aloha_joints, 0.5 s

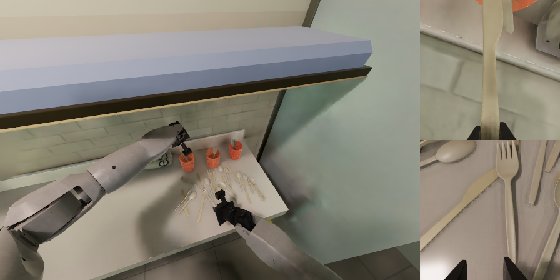R joints -3 -28 46 102 -39 -37 -14, 458 26 76, 53 48 -70, 55 -82 -15, 24. L joints 54 40 -65 -82 -61 -8 63, 761 233 263, 57 14 -81, -52 83 -22, 12. Torso joints -135. Base. Camera 157 61 849, 72 0 -70, 0 -100 0
[0.944, 0.706, -1.141, -1.423, -1.064, -0.146, 1.107, 0.14, -0.055, -0.487, 0.801, 1.784, -0.684, -0.638, -0.241, 0.27, -0.135, 0.000, 0.000, 0.000]

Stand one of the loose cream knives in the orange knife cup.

[0.913, 0.676, -1.174, -1.364, -1.094, -0.122, 1.045, 0.08, -0.115, -0.461, 0.822, 1.647, -0.672, -0.587, -0.182, 0.27, -0.135, 0.000, 0.000, 0.001]
